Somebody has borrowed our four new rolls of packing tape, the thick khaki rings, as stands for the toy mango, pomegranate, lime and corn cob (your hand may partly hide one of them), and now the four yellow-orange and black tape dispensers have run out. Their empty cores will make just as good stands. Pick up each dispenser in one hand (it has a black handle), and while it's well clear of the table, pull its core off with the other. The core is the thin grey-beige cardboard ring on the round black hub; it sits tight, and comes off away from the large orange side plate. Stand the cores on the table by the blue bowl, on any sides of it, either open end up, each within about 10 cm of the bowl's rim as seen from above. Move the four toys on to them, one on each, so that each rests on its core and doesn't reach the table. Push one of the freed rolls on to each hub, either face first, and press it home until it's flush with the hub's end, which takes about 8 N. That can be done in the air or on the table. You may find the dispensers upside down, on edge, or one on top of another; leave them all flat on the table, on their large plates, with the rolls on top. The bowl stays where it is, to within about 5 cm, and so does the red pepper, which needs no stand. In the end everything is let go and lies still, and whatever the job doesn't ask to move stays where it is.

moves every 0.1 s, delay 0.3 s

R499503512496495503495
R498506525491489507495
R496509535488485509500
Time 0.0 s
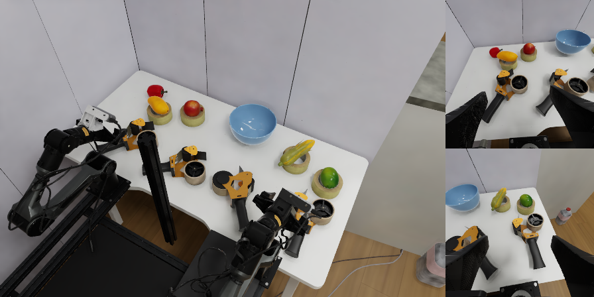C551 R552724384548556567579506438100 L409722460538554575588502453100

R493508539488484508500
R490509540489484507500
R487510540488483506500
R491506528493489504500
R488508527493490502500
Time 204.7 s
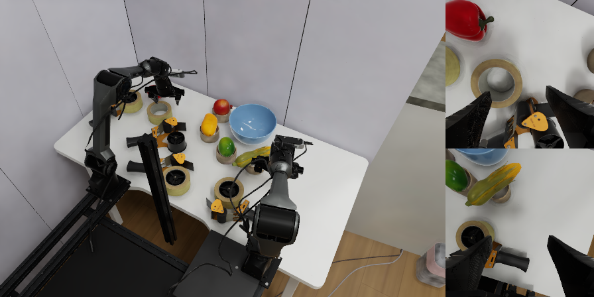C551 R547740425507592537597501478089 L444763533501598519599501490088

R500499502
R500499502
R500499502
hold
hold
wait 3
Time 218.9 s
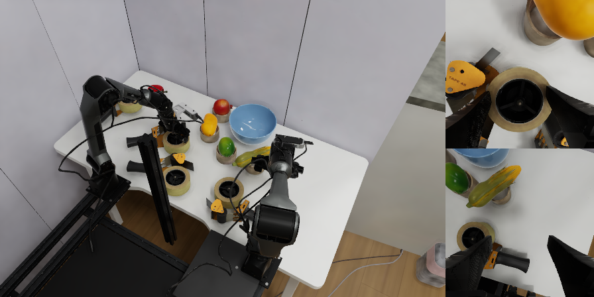C551 R547740426507592538597502477089 L458772493515597518575500434088

L491510489497501504500
L490487493497500504500
L490465497498499503500
L481448501500495501500
L475436507504492497500
L465437508507489494500
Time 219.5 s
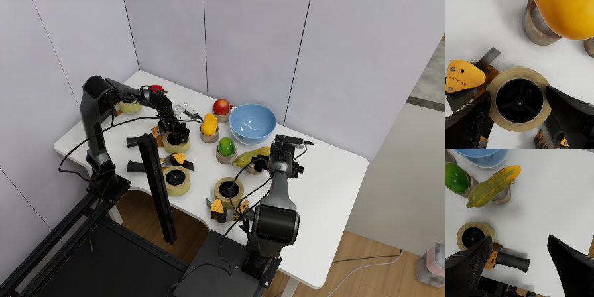C551 R547740426507592538597502477089 L457770492513598516575501434088

L457441505508487493500
L450446500509485492500
L447450494509484493500
L464467492506489495500
L482483492502495498500
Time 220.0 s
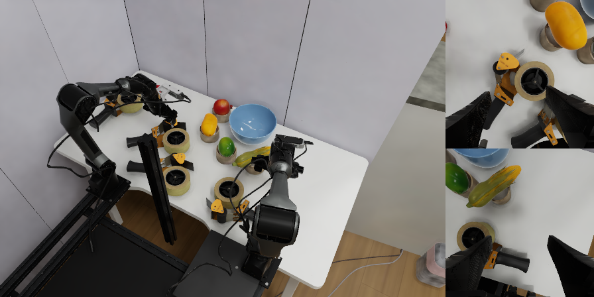C551 R547740426507592538597502477089 L443745497517594528585501447088

L494495493
L498497493
L498497494
L498497494
L499498495
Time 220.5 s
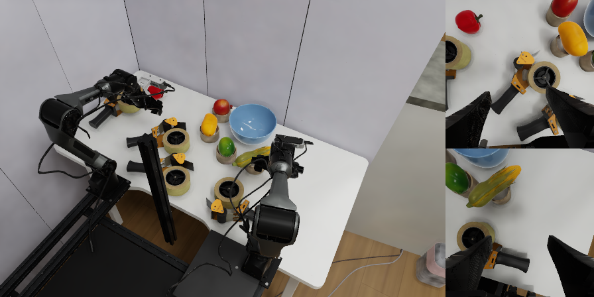C551 R547740426507592538597502477089 L434738497517592535589500455088

L500499497
hold
hold
hold
hold
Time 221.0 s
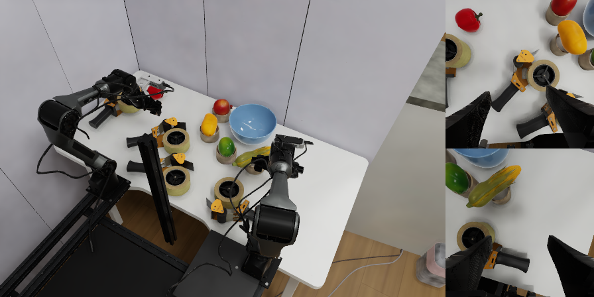C551 R547740426507592538597502477089 L433737496517592534590500455088

hold
hold
hold
hold
hold
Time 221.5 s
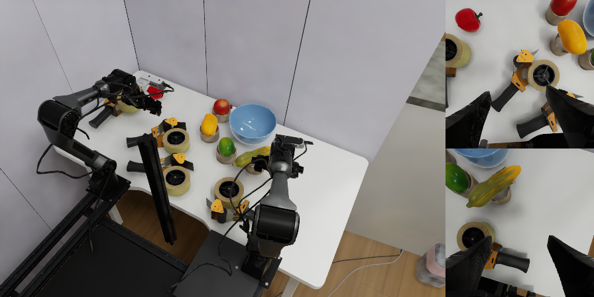C551 R547740426507592538597502477089 L433737496517592534590500455088

hold
hold
hold
hold
hold
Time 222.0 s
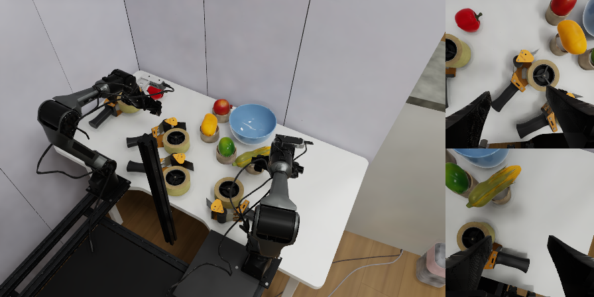C551 R547740426507592538597502477089 L433737496517592534589500455088

done
